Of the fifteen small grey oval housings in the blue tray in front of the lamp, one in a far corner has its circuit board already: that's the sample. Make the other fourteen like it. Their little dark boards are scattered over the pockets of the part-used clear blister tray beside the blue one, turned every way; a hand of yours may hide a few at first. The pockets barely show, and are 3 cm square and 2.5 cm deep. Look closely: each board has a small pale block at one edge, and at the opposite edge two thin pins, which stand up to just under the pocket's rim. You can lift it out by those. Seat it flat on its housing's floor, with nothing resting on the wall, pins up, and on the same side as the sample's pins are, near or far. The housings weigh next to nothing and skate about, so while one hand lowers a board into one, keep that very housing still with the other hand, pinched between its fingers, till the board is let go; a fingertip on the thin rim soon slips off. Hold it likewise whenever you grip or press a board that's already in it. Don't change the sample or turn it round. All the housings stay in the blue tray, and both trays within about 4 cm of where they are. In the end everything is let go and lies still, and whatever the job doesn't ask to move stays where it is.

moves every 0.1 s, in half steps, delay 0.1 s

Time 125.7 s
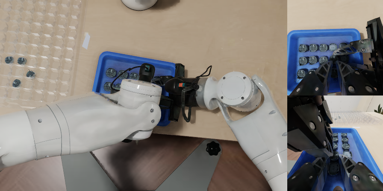C579 R504715291419558511514500599025e581652214 L504711290508596528598498479008e433618246

L500504500
hold
hold
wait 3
L500502500500498500506
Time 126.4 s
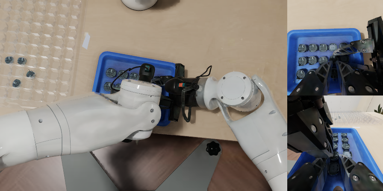C579 R504715291419558511514500599025e581652214 L504711290508596528598498479008e433618246

L500502500500498500506
hold
hold
hold
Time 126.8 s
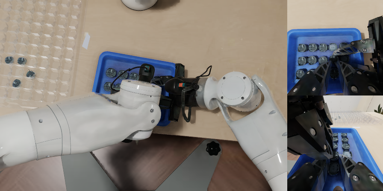C579 R504715291419558511514500599025e581652214 L504712290508596528598498479013e433618246

hold
L500488500
L500478500
L494472502
L486472505
R500500500500500500514 L470478506
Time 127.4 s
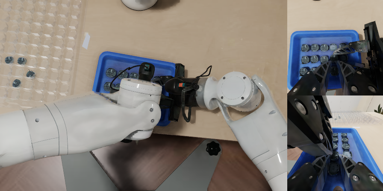C579 R504715291419558511514500599025e581652214 L503707290507596528598498480013e430616246

R500500500500500500507 L456482506
R502490504 L424492508500488500500
R506478506 L402498509498478500500
R514464505 L384502510496460502500e434512463
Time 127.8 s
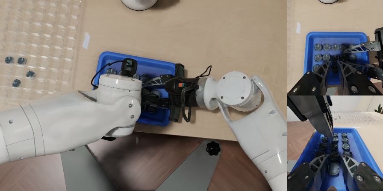C579 R505713292419558511514500599032e582651214 L489705291505596528599498487013e421614242

R518458501 L380500512496446502500e440518461
R521472519500494502500 L382502508494440498500
R522488537500488502500 L380502510494436498500
R523498549500490500500 L376502513494434498500
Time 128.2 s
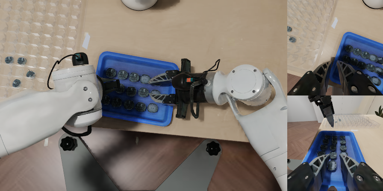C579 R509708294418557507509501600032e581649217 L464706294494597523595499531013e410615235

R523502547500490498500 L378502512496434498500
R516500529 L376500513496434498500
R507496516 L376500513494434498500
L380502512496436498500e477516473
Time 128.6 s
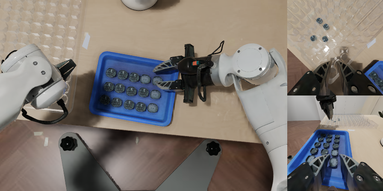C579 R512709300418558503505501600032e575645225 L440706296486598514570500572013e403616230

L388502512498440498500e481520475
L414508507498454496500
L438510505498468498500
L468506502500484500500
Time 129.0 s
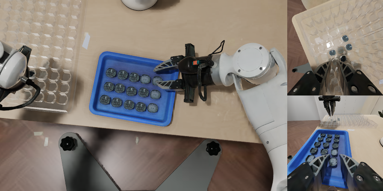C579 R511708300418558503504501600032e575645225 L422707298484598507542500591013e401618227

L488502501
hold
hold
R494502500 L498502500
R488504501 L498506500
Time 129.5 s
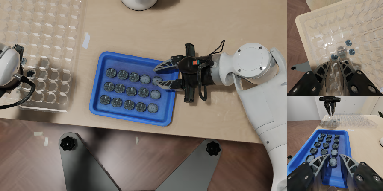C579 R511708300418558503504501600032e574645225 L421708298484598507540500592013e401618226

R486506501 L498508500
R488506501 L498510500500502500500
R488506501 L500508500
R488508501 L500510500
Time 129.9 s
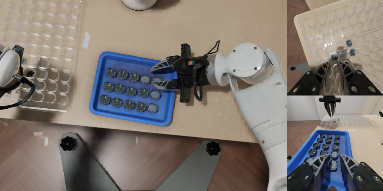C579 R508709301418558503504501600032e573645226 L420709298484598507540500591013e401619226

R490510501 L500510500
R490510501 L502510500
R490508501 L502510500e504516498
R492508500 L502514500e504520498
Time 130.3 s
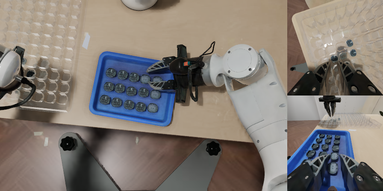C579 R506711300418558503504501600032e571645226 L420711298483598508541500591013e401620226

R494510500 L504516498
R498506502 L502510500
hold
hold
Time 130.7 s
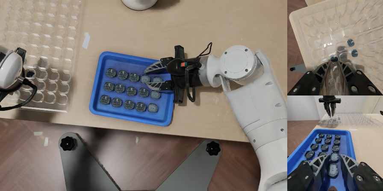C579 R506712301418558503504501600032e570646227 L420713298484598507541500591013e402622226

hold
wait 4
R500506500 L500500500500500500493
R500512500 L500500500500500500493
R500512500
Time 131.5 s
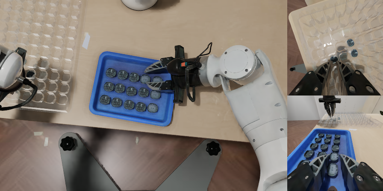C579 R505714301418558503504500600032e569646227 L420713298484598507541500591008e402622226

R500512500
R500506500 L500484500
L500470500
L500452502
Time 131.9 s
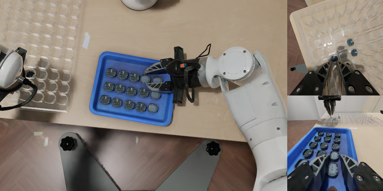C579 R505715301418558503504500600032e568646227 L421710298484598507541500591008e401621226

L500444500
L518458503502512500500
L538478504502522500500
L568494500500540502500
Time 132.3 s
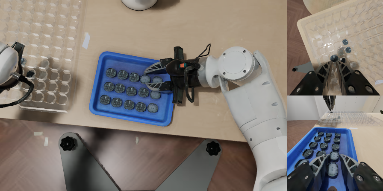C579 R505715301418558503504501600032e568646227 L424702298484598509548500588008e401618226

L592498501500554502500
L612500502502562500500
L614500502504564500500
R500500500502502500489 L618502500504566502500
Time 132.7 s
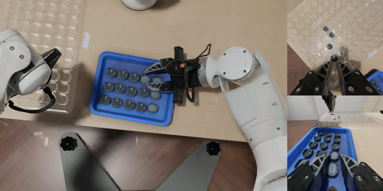C579 R505715301418558503504501600032e568646227 L445702299489598517581499559008e405619230

R500500500502500502489 L618502502502566502500
R500502498500500502495 L618502502502566500500
L614500502504566500500
L612502500504562500500e547518526
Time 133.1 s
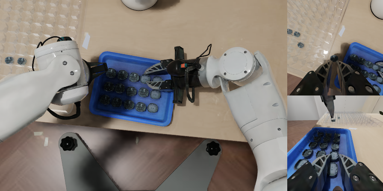C579 R505715301418557504505500600025e568646227 L470703300498597522599499513008e414620237

L616502502502558500500e555520525
R502502498500500500506 L610504500500542498500
L600502503502528498500
L572506504502514500500
